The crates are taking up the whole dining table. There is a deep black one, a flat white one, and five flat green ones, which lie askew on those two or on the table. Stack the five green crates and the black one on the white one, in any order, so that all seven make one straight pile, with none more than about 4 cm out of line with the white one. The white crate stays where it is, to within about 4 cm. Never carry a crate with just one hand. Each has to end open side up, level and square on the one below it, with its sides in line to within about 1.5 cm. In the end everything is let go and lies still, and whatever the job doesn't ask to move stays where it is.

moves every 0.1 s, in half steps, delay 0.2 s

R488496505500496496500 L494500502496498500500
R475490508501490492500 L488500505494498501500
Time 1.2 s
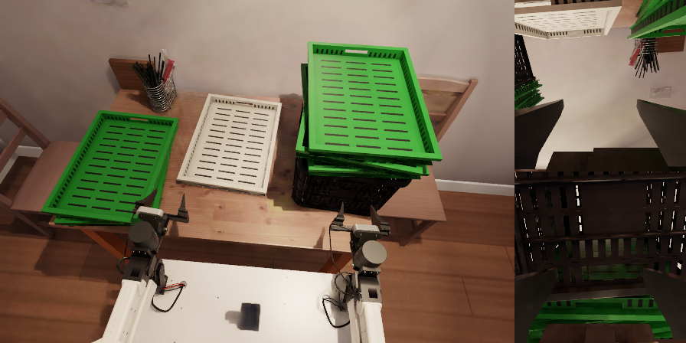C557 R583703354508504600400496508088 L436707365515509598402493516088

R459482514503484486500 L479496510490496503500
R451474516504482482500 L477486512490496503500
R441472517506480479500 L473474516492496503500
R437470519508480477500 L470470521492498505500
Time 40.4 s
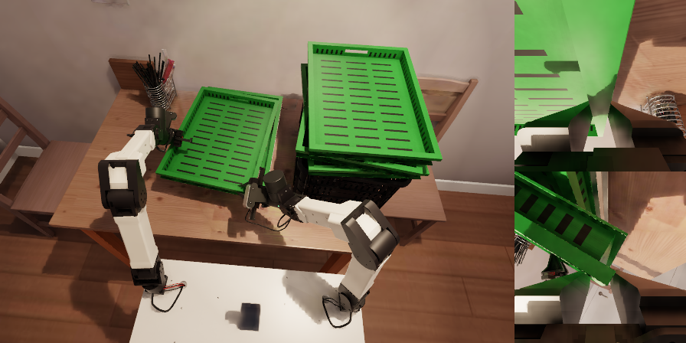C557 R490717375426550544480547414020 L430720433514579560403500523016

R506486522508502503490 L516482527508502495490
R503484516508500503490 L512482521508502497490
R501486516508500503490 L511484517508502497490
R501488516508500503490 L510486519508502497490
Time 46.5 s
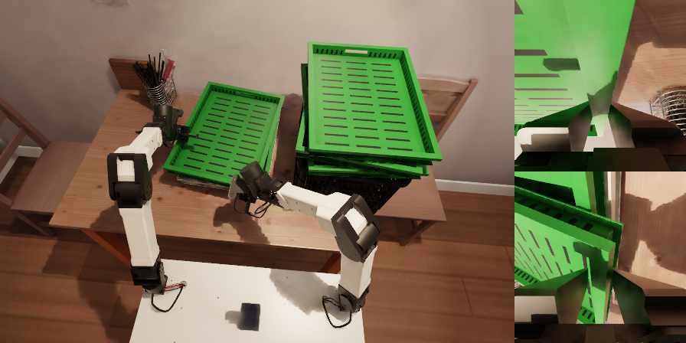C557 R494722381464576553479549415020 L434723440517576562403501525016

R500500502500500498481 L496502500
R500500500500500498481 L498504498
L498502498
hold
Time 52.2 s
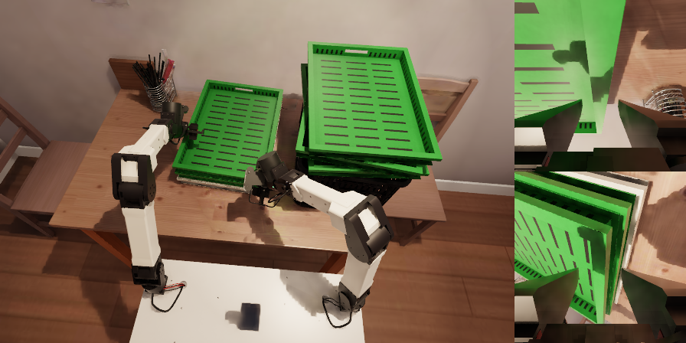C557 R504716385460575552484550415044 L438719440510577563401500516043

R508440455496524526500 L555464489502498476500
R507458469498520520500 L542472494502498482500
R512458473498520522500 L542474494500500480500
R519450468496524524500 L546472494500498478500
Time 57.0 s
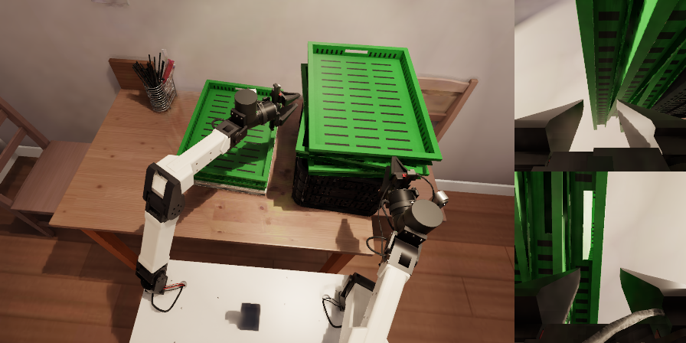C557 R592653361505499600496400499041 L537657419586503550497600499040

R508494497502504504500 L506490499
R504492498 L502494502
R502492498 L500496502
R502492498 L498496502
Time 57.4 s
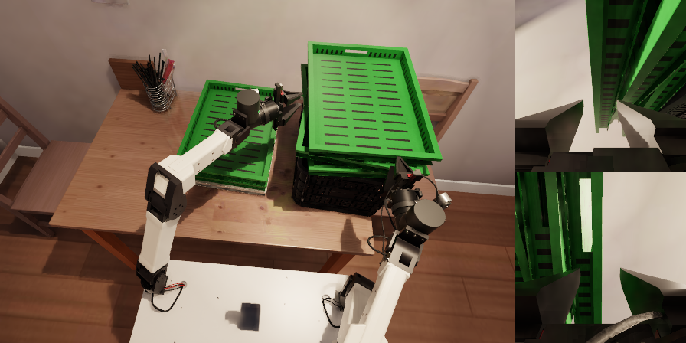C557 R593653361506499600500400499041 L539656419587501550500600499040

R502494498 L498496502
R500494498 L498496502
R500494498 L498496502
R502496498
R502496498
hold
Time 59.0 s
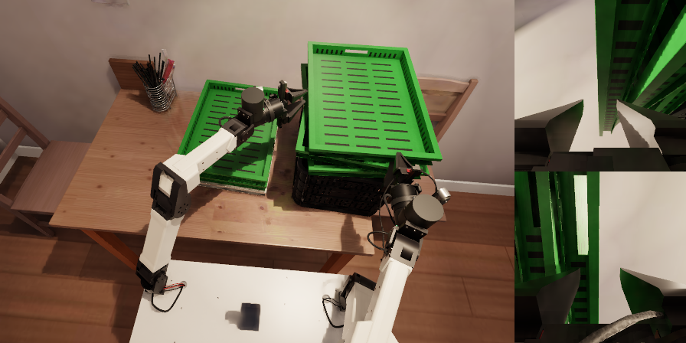C557 R594652365507498600499400498041 L542654420586499551501600500040

R501502514 L514508501
R501502516 L516506503
R501502514 L514508503
R501500508500500502460 L508508499498500500460
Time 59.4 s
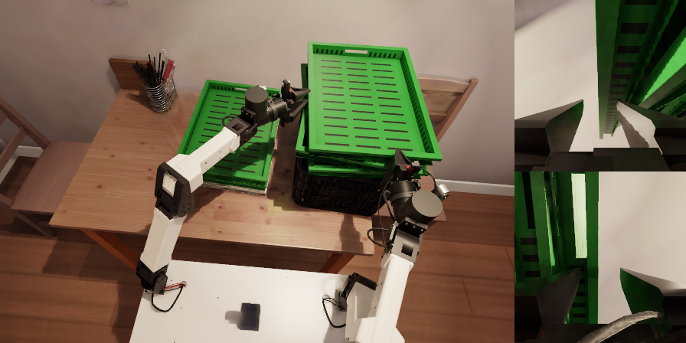C557 R594652367507498600499400498041 L545654421586499551501600500040

R500500504500500502460 L504508500498500500460
R500502502498500502474 L502506500498500500474
R498500502500500500490 L502508500498500500489
R498496500502500500490 L502506500498500500489
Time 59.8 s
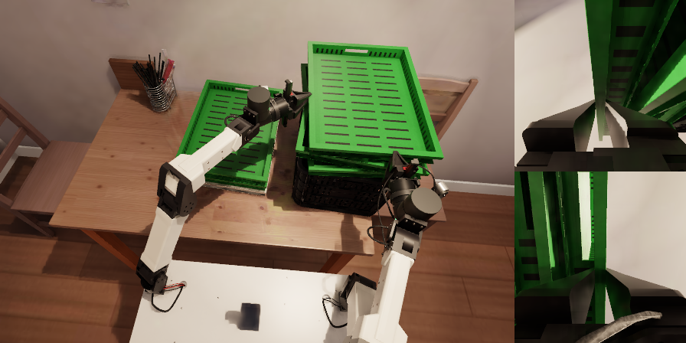C557 R594653368507499600500400499011 L546654421586499551501600500011

R500496500502498500490 L502504498498500500489
L502504500
R498496500 L502504500
R498496500 L502504500
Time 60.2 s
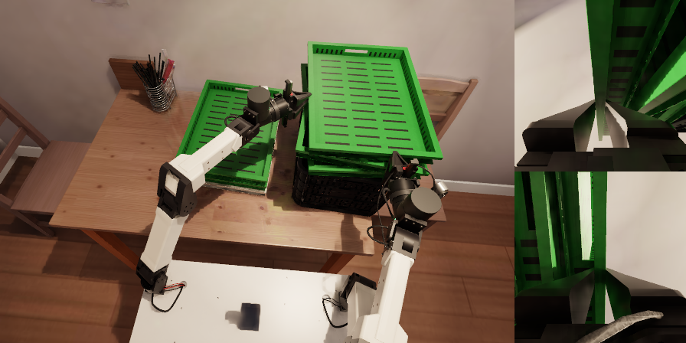C557 R595653368507499600500400499011 L546654421586499551501600500011

L500504500
hold
hold
R498496500
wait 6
R498484500 L500490500
R496472500 L498476500
R490456499 L492460501502500500490
R484448499502502498490 L486448503
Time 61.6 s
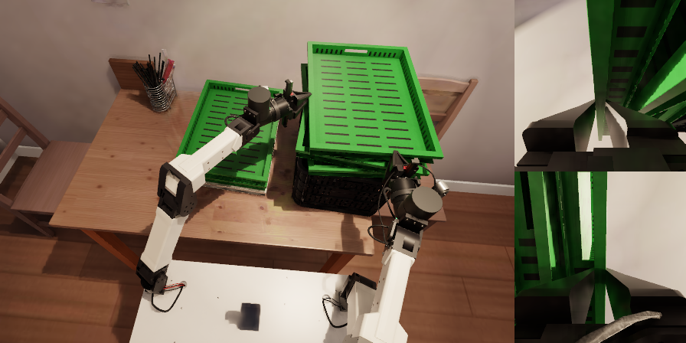C557 R595652369507500600500400500011 L546654421586500551501600498011

R462454503 L466452507506502498490
R447466509 L447464513506502499490
R435482512 L435478516
R431488512502502500490 L431482516506502499490
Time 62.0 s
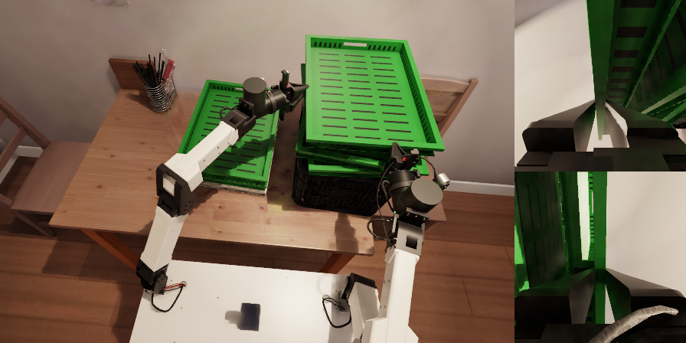C557 R588644370508499600499400499011 L540647423586500551501600497011

R429490510 L429484514508502499490
R431488512504504500490 L429482514508502497490
R431486512 L429478514510502497490
R433486512 L429478514510502497490
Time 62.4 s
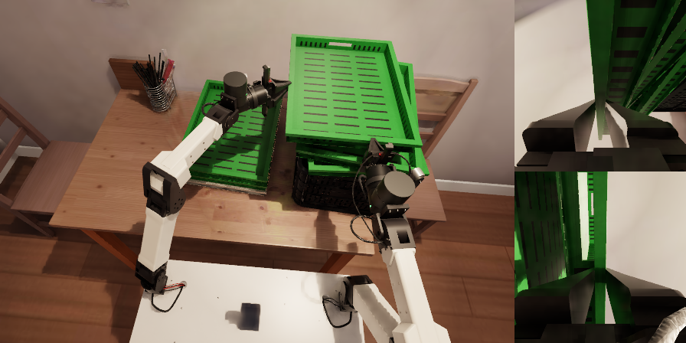C557 R574645373508500600500400500011 L526648427587502550500600496011

R433486512 L429478514510502497490
R433488514504504500490 L427478514510502499490
R431488514 L427480514510502499490
R433490514 L427480514510504499490
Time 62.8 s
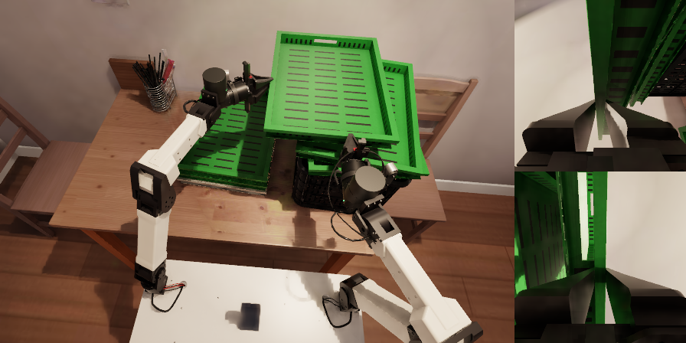C557 R560644376509499600499400499011 L513648430587501549501600496011

R435490514502506502490 L429482514510504499490
R433492512 L427482514508502499490
R433494514 L429484514508502499490
R435494514 L429484512510502499490
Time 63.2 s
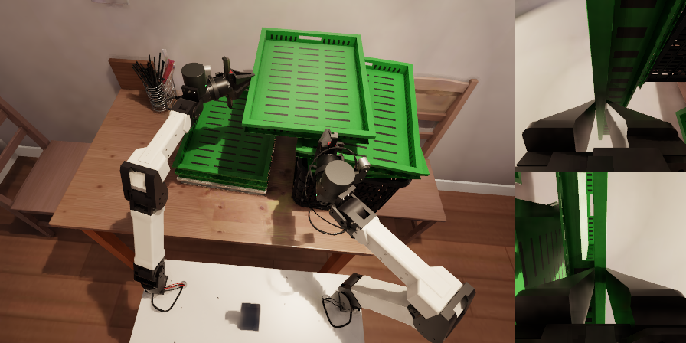C557 R546644379510499600499400499011 L499648434588501548501600496011

R435496514500506500490 L429486512510504499490
R433500514 L431488514508504499490
R433502514 L431490516508504499490
R435502514 L431490514510502501490
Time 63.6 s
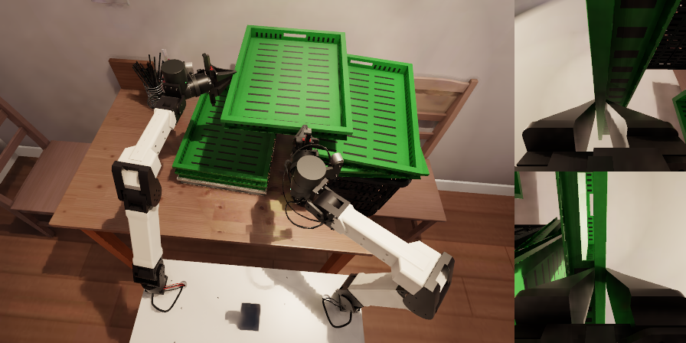C557 R531644382510499599499400499011 L485648438588501547501600496011

R433504514 L429490514510502501490
R433504514500506500490 L429490516510502501490
R431504514500506500490 L429492516508504501490
R433504514 L429492514508504501490
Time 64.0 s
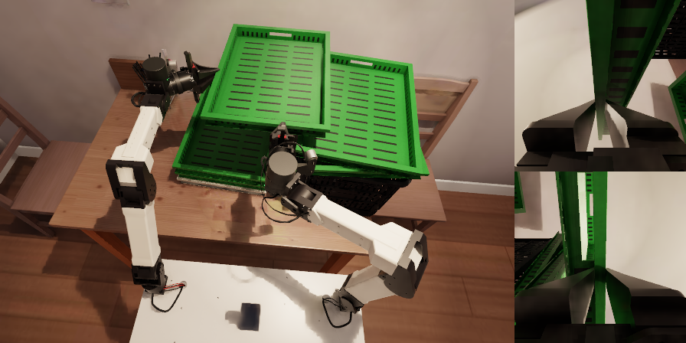C557 R517645385512498599498400499011 L472649441589500546502600496011

R433506516 L429494514508502501490
R433508516498506500490 L429496514508502501490
R435518514 L431504514508502501490
R439528513 L435514514508502501490
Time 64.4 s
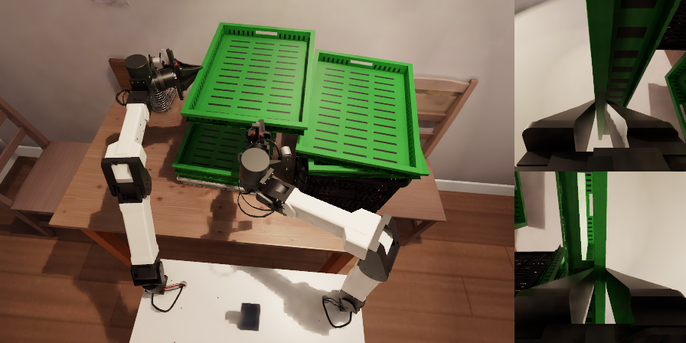C557 R503646388513498599498400498011 L458650445589500545502600496011

R453548510 L449532510508502501490
R463562509 L460544507510502501490
R474572506 L472556504510502501490
R480578506 L478560504510502503490
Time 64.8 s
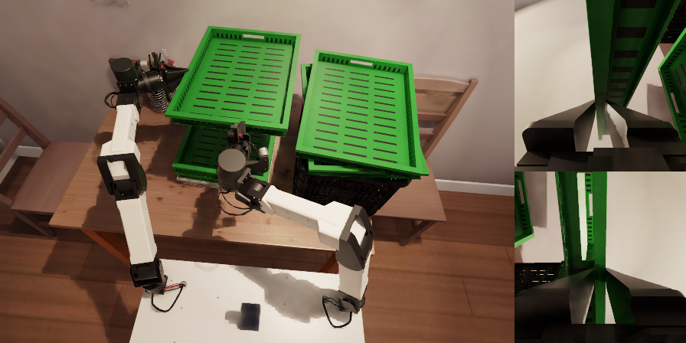C557 R493654390513498599498400499011 L448658447590500544502600496011

R486578503 L482560502510502503490
R488578501 L484560501510502503490
R490580503 L486562501510502503490
R490580503 L486562499510500503490
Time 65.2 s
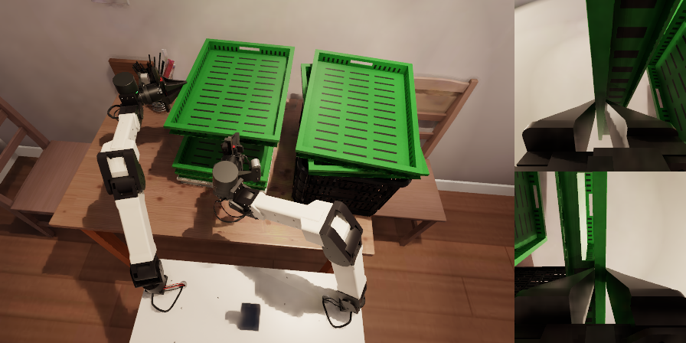C557 R489668391514498599498400499011 L445672448590500544502600496011

R488580503 L484562499510500501490
R490582503 L486562501510500501490
R492582503 L488562503510502503490
R492580503500504502490 L488560501510502503490
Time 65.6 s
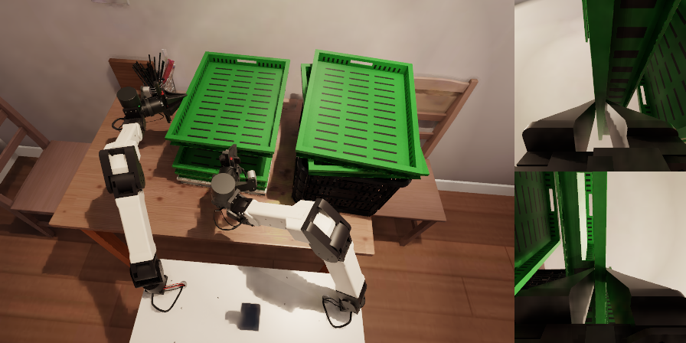C557 R487682392514498599498400499011 L442687449590499544503600496011

R492576501 L488558501510502503490
R494568501 L490550501510502503490
R498552500 L494534499508500503490
R498542500 L494524499508500503490
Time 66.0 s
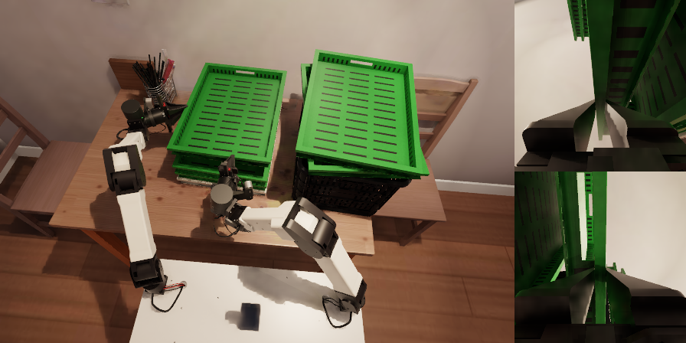C557 R485695392514498599498400498011 L441700449590499543503600496011

R500538502 L496522498508500503490
R502536502 L498520500508502501490
R502530502 L500516500508502501490
R504522502 L500506500508502503490
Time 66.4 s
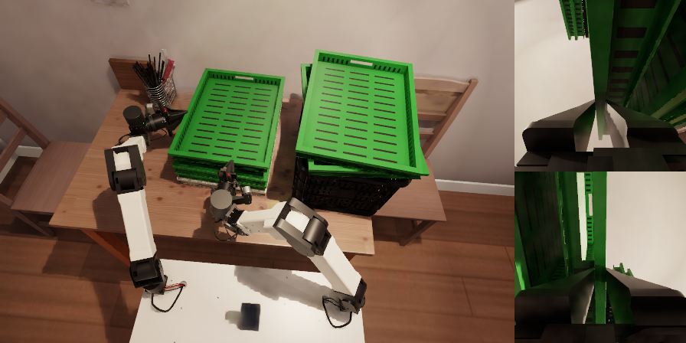C557 R484701392514498599498400498011 L440706449590499544503600496011

R504520502 L500500498508500503490
R504522502 L500504498508500503490
R504524502 L498508500508500503490
R504526502 L500508500508502503490
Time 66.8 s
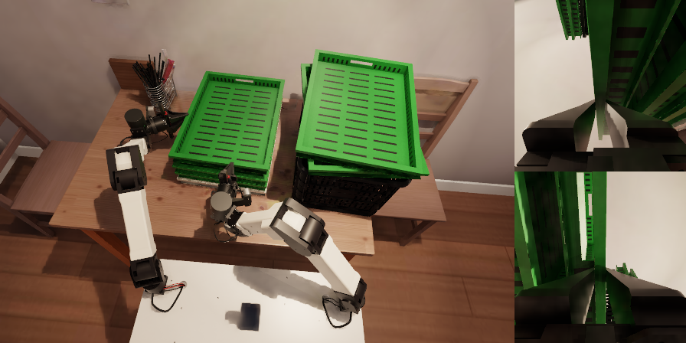C557 R484704392514498599499400498012 L440708449590499544503600496011

R504522502 L500506500508502501490
R504516502 L500502500508502501490
R504514502 L500498500508502501490
R504512502 L500498500506500503490
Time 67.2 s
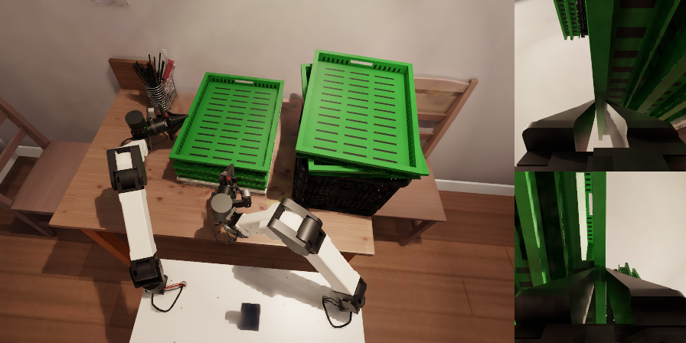C557 R484706392514498599499400498012 L440710449590499544503600497011

R504512502 L500496500506500503490
R504510502 L500498500506500503490
R502508500 L500498500506500501490
R502506500
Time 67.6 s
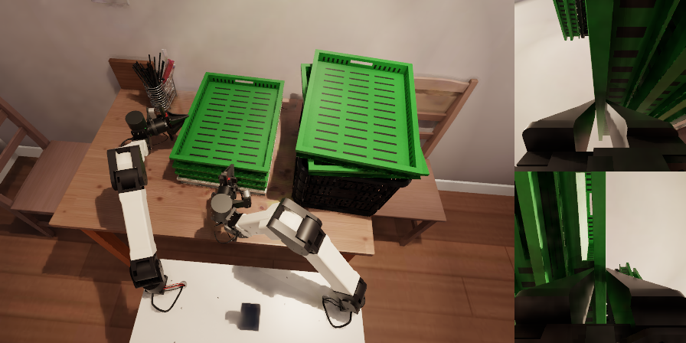C557 R484706392515498599500400498012 L440710449590499543502600498011

R502506500 L500496500
L500494500
L500494500
L500496500
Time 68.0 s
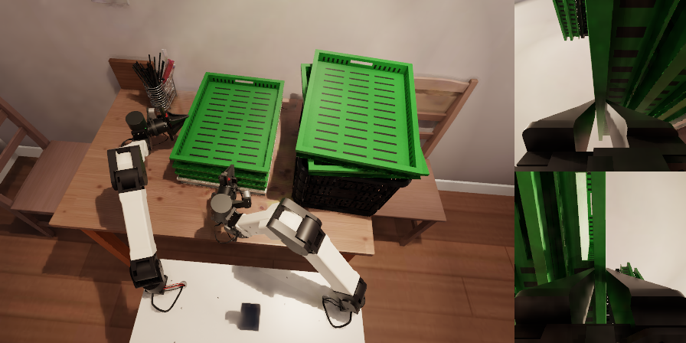C557 R484707392515498599500400498011 L440710449590499543502600498011

L500496500
hold
hold
hold
R500506498 L500506496
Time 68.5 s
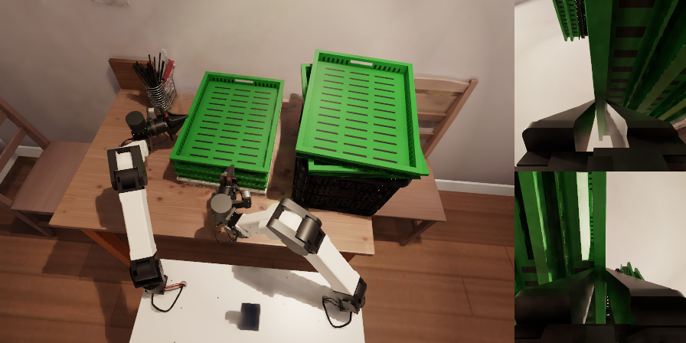C557 R484707392515498599499400498011 L440710449590498543502600499011

R498514496502502498490 L498512494502500498490
R498518494 L498518494504502498490
R497516492504500496490 L497520492
R498514494 L499518494
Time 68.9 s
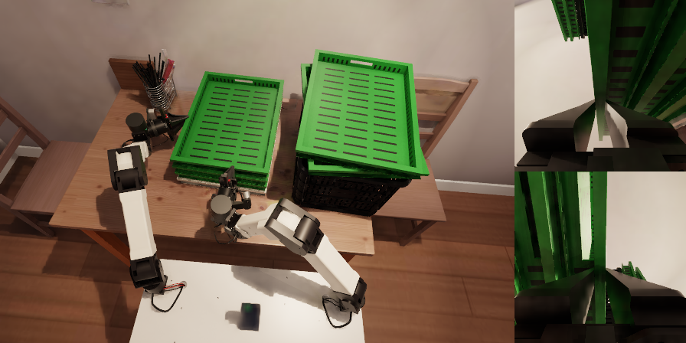C557 R484710392516498599498400498011 L440712449590497544503600501011

R498520496 L498526496
R496516496498500496527 L498528496494502499526
R496512496498498496527 L498524496494502499526
R496512496498498494521 L498520496490502497520
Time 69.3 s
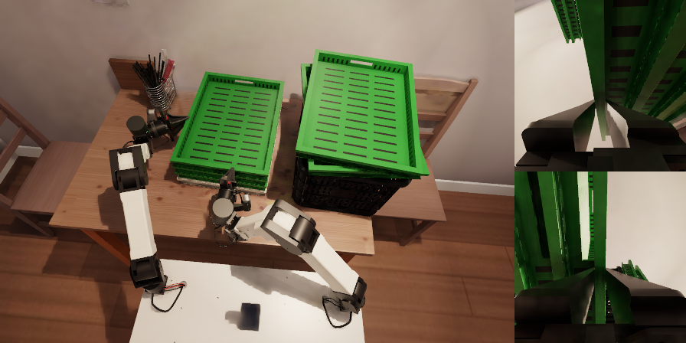C557 R484711392516496599500400496016 L440712449590495543502600506016

R498512496498498494500 L498510498490500495500
R498512496498500494500 L498510500488500495500
R498512496498500494500 L498512500486500495500
R498508498 L498510500488500497500
